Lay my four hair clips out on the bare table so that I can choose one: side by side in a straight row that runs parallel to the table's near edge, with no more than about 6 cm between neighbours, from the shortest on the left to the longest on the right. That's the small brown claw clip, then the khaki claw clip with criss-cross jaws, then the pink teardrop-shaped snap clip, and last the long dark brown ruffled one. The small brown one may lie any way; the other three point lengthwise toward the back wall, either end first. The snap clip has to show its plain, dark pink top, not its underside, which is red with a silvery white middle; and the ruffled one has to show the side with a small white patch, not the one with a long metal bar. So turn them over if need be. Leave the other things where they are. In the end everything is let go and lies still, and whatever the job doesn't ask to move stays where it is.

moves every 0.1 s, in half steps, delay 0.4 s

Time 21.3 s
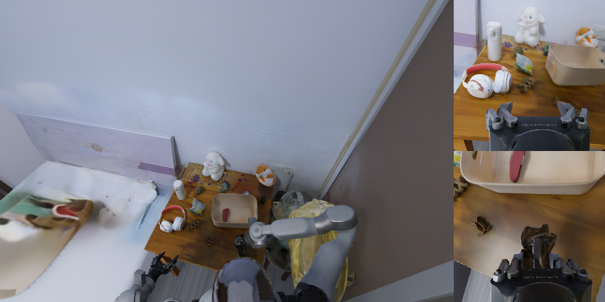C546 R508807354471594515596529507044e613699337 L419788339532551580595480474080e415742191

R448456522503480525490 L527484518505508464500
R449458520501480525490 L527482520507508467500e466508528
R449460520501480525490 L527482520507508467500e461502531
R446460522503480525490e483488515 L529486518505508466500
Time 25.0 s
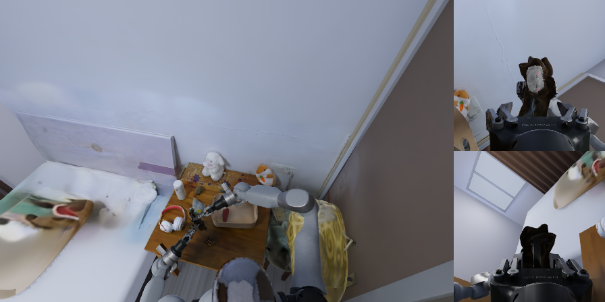C546 R447758369412526459497581558044e575693354 L457761369566458563504419442080e400770235

L500500500500500500460
L500500500500500500462
L500502500500500500462
L500502500500500500462
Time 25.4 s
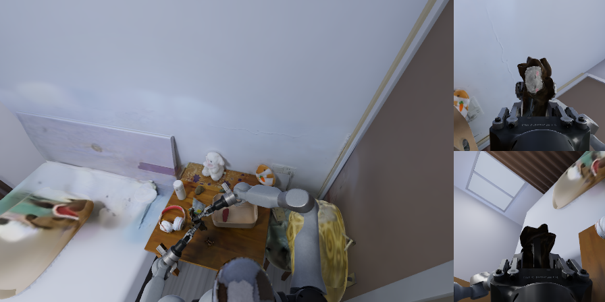C546 R447758370412526460497581559044e575693354 L457761369566458563504419442040e400770235

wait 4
R498500498500498500537
R500500498500498500537
R500500500500500500533
R504504503500502500515
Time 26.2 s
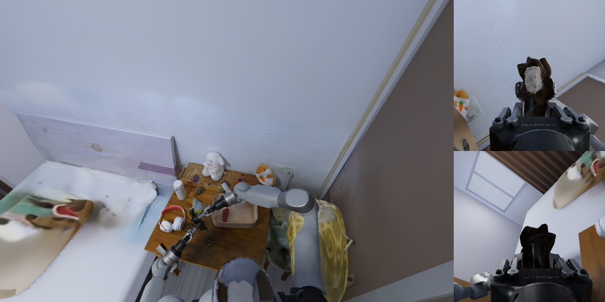C546 R447758370412526460497581558044e575693354 L457761369566458563504419442038e400770235

R504504503
R501502504
hold
hold
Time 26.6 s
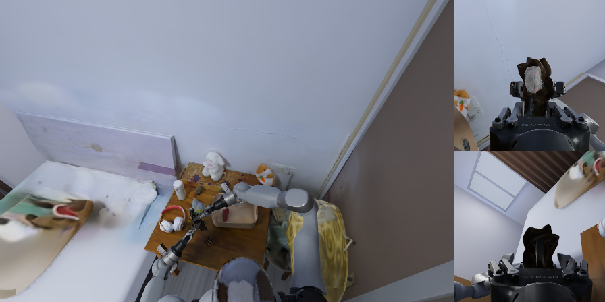C546 R447757369412525459496581558078e575693355 L458761369566458563504419442038e400770235

R517498508 L483510484
R532494515 L468520469
R549494529501504494500 L474544460493500515490
R556494534504510489500 L491554457488502526490
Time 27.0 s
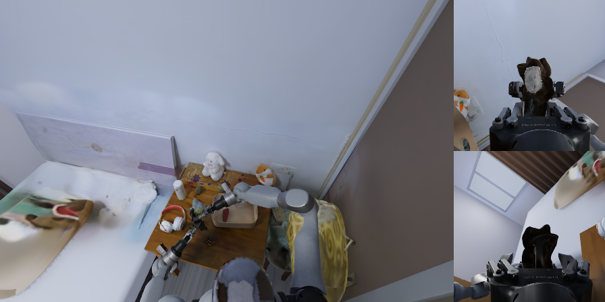C546 R447758369412525459496581558080e576693354 L458761369566458563504419442038e399769234

R560494537507514485500 L516548464487506532490
R562496535508516483500e540440476 L536544475487506534490
R564498538510516484500e534434472 L549536482487506534490
R566500538510518482500 L554532485487506532490
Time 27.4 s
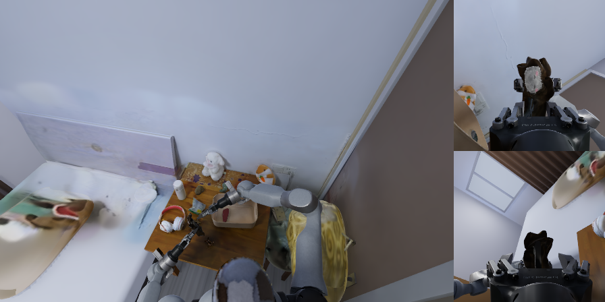C546 R454757373412527461499581559080e579691353 L454767362569464563508417444038e397765230

R564502538508518481500 L556528487489506532490
R562500535508518481500 L558528488489506534490
R562500537508518481500e519442469 L558528488487508534490e466470515
R562500535508518481500e513438468 L560526486487508532490e464472525
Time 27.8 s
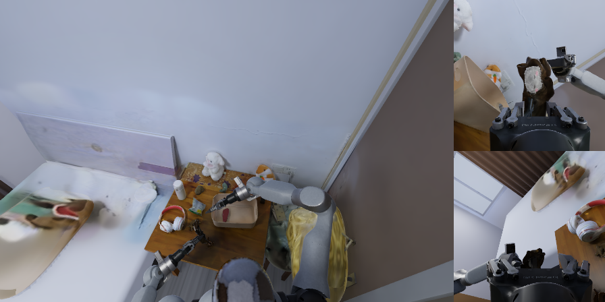C546 R466756381412540473515576563080e587680348 L461778358577489563527416453038e390757226

R564504538510518480500 L562528486487508532490
R564502538510518482500 L564526485487508532490
R564500538510518482500 L562524488489508532490e472494555
R564500538508518481500e500450469 L562524488489508532490e471498570
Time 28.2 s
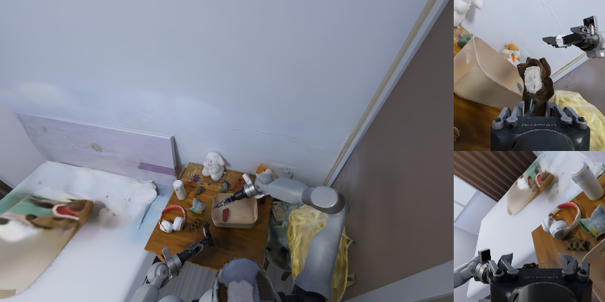C546 R480757390417554489536568564080e594670342 L472787356578519560549422461038e385752228

R562500537508518481500e492448472 L562526486487508532490
R563504540510518480500 L564526485487508532490
R562502537508518481500 L564522489488508530490e521550586
R562500537508520481500 L563522491488508530490e518542608
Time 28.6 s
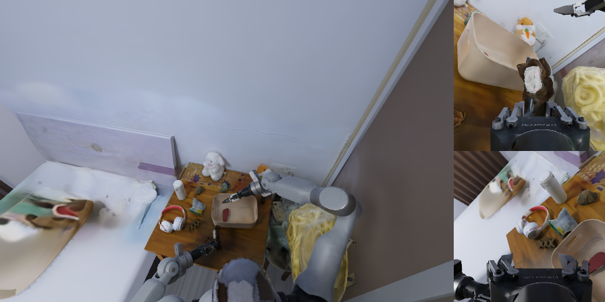C546 R491757398423564502551559562080e597662336 L482794355573541555564431466038e382752236

R564500538510520482500e484460476 L559528490489508532490
R562500535510518482500e478460479 L562528488487508532490
R564504536508516479500 L559528490487508532490e550528641
R562502537508518481500 L556532495489508534490e570528635
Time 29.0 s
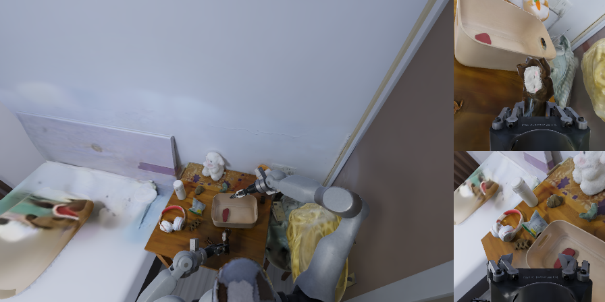C546 R504758406434573517567547558080e596654331 L493801352562563546578445470038e384760252

R562502537508518481500 L555538493487508534490
R560502537510518482500 L553540493487506532490
R559500539510518482500 L546546495487506534490e587500610
R560502537508518481500 L542552492485506534490e556432663
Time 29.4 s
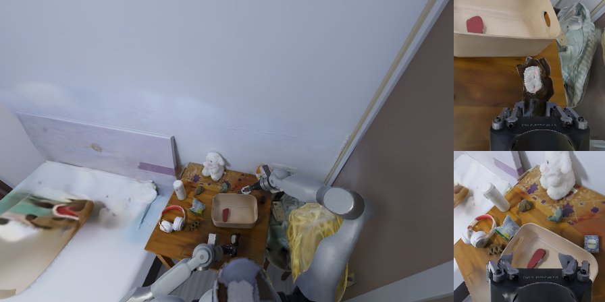C546 R517758414447580530579534551080e594648327 L505807350546581537588463470038e394768278

R560500537508518481500 L526556501487504534490
R554500534508516483500 L511556508491504535490
R538498524507510487500 L507544504493502525490e547434587
R527498518504508491500 L500534510497500514490
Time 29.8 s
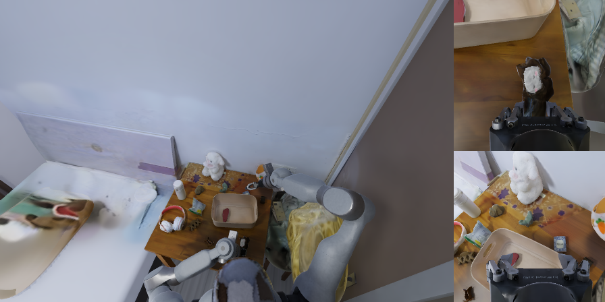C546 R529759422463583541589519541080e592645326 L516816347528593525593481469038e412770301

R523498515504506493500 L497536505499500506490
R520500514503506495500e512508502 L498534498497500504490e506476520
R518500512503504495500e518512502 L499528496e506466530
R511500508502504498500 L499518506501500504490
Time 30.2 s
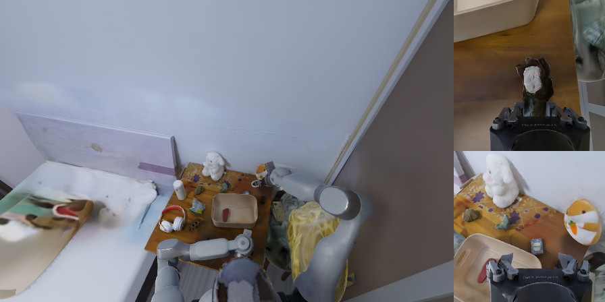C546 R539759428476585548594508532080e589643326 L520824348510598519594496467038e422755326

R509500506 L500518502
R509500506500502498500 L500516498e507470524
R509500506501502496500 L498516498498500502490e506458530
R509500506 L497512505
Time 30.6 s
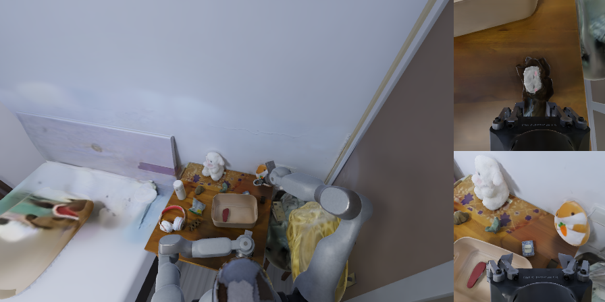C546 R543759430482584551596503529080e590644326 L520830348508598517594498467038e423751330

R509502506500504498500e514510503 L500514502
R507502504e514510501 L498510498e508482512
L498508498e507482514
L496506497
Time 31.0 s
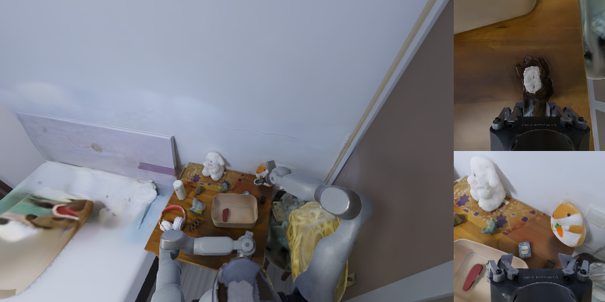C546 R544759431483584552596502528080e590644326 L520833348507598517594499467038e425746333

L496506497
L496506497
L496506497
L496506497
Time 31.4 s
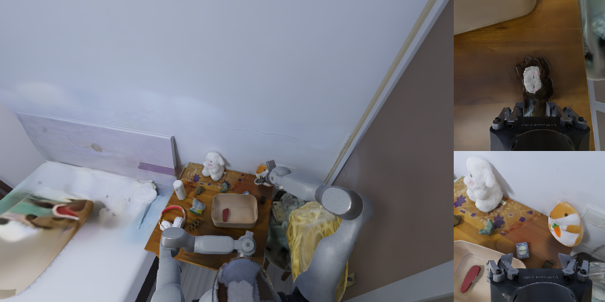C546 R545759432485584552597501526080e591645326 L520833348507598517594499466038e426743335

L496506497
L498506498500500502529
L498506498500500502529
L496506497498500502525
L496504497498498502509
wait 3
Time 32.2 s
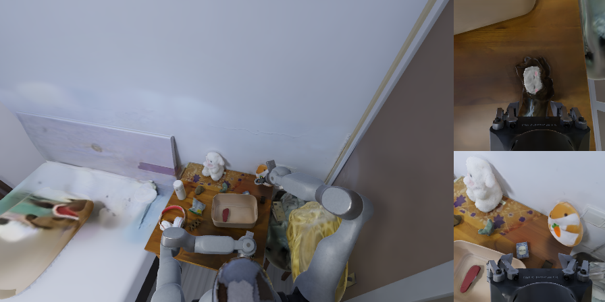C546 R545759432485584552597501526080e591645326 L520834348506598517594500466060e426743335

hold
L499476496
L499450494
L501412496505500497500
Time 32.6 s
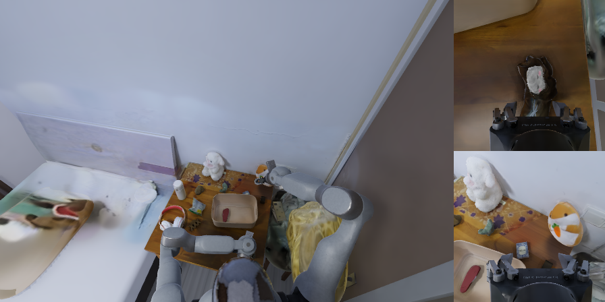C546 R545759432485584552597501526080e591645326 L520834348505598517594500467065e426743335

L499392496505498497500e490426531
L497384495505498497500e491412535
L492384507509496498500
L478404526506496499500
L466414554507496497500e461418508
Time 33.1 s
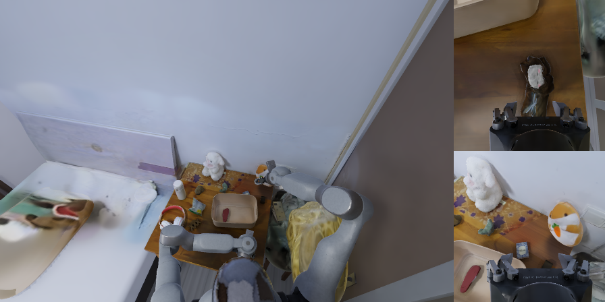C546 R545759432485584552597501526080e591645326 L519823346505599516595500468065e425738337

L461448570506496499500e456420503
L463476570506496499500
L462496564
L475496544e482458498
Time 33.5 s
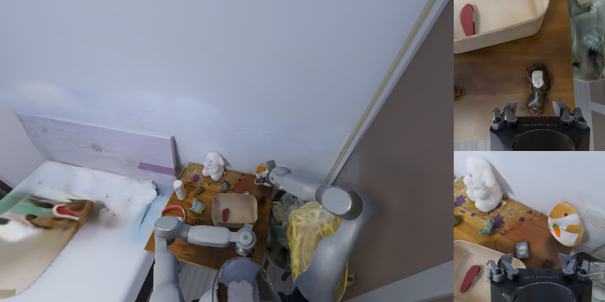C546 R545759432485584552597501526080e591645326 L516802348506598520596500471065e422724341

L478496545504496499500e486452499
L468496557
L459500569504496501500
L474498546
